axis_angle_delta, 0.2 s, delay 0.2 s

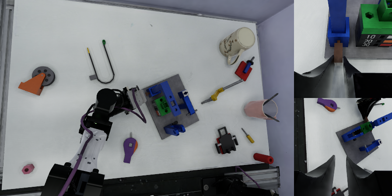R 87 -161 261, 34 82 -46, 88 -10 46, 18. L 383 63 41, 38 -89 -25, -92 -40 3, 14. Camera 297 199 700, 12 -23 -97, -2 -97 23

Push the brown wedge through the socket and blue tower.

right position: 0.0 0.0 0.0; gripper: 1.9
left position: 0.4 -0.6 0.5; rotation: -0.26 -0.95 -0.19 1.7; gripper: 1.2
